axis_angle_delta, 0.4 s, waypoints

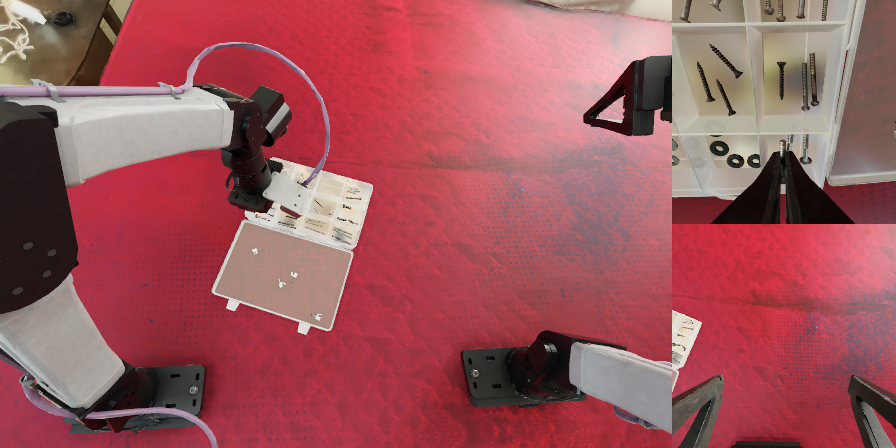R 279 -351 319, 48 0 -88, 2 -100 1, 90. L 326 129 38, -1 0 -100, -94 34 1, 3. Camera 50 12 562, 40 -4 -92, -5 -100 2

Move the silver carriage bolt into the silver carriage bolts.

right position: 0.0 0.0 0.0
left position: -0.2 0.4 -0.5; rotation: 0.99 -0.09 0.07 0.4; gripper: 1.8
